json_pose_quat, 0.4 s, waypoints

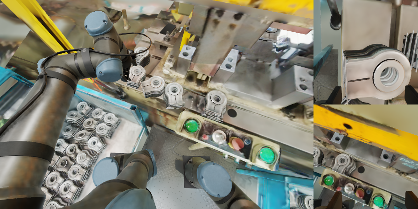R 154 -448 1013, 47 1 -88, 2 -100 0, 87. L 488 163 553, 25 -8 -97, 92 -28 26, 88. Camera 71 2 1055, 41 3 -91, 4 -100 -2
{"right": {"position": [0.154, -0.448, 1.013], "rotation": [0.002, -0.970, -0.011, -0.241], "gripper": 0.087}, "left": {"position": [0.488, 0.163, 0.553], "rotation": [0.106, 0.798, 0.589, 0.076], "gripper": 0.088}}

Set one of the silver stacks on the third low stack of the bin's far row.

{"left": {"position": [0.492, 0.167, 0.470], "rotation": [0.106, 0.801, 0.585, 0.076], "gripper": 0.082}}
